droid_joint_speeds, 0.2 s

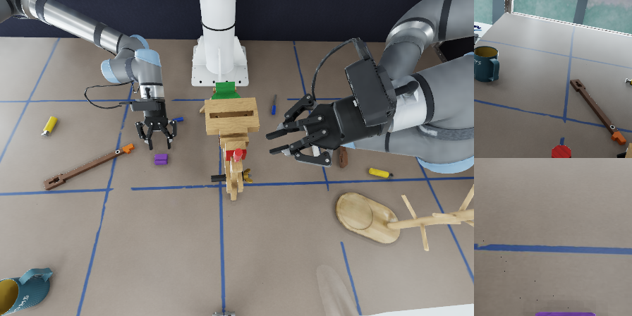R joints 13 -76 96 -56 48 76, 450 -228 33, 77 2 -64, 3 -100 0, 63. L joints -61 -140 -61 -186 -146 -33, 627 105 369, 2 -85 -53, -98 -11 15, 28. Camera 807 5 703, -41 7 -91, 6 100 5

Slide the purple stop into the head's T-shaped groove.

[0.05, 0.07, -0.14, 0.10, 0.04, -0.04, 0.30, 0.00, 0.00, 0.00, 0.00, 0.00, 0.00, 0.68]
